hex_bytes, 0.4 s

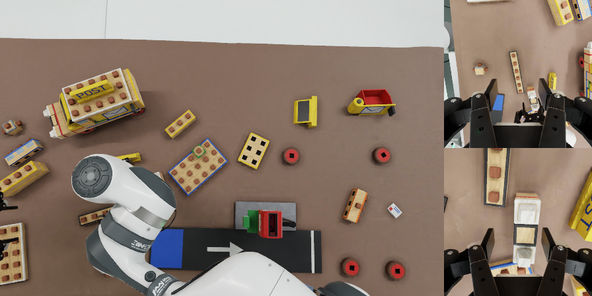R -205 811 15, -2 100 -3, -41 2 91, 61. L -399 585 -61, 0 100 -1, -12 1 99, 57. Camera 878, 2 99 15, 100 -2 0

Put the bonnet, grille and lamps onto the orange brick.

8007FC8027F87F58004E180080080080080080058A
